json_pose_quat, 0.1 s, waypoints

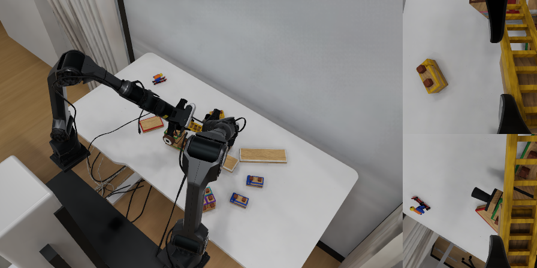R 357 -43 189, 21 64 -74, -85 -25 -46, 44. L 342 16 180, 53 -31 -79, -85 -26 -46, 31. Camera -242 -561 1182, 46 40 -79, 66 -75 0
{"right": {"position": [0.357, -0.043, 0.189], "rotation": [0.349, -0.787, 0.501, 0.087], "gripper": 0.044}, "left": {"position": [0.342, 0.016, 0.180], "rotation": [0.053, -0.729, 0.604, -0.319], "gripper": 0.031}}

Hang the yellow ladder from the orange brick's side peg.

{"right": {"position": [0.355, -0.041, 0.190], "rotation": [0.348, -0.790, 0.496, 0.091], "gripper": 0.043}, "left": {"position": [0.343, 0.016, 0.180], "rotation": [0.054, -0.728, 0.605, -0.318], "gripper": 0.000}}
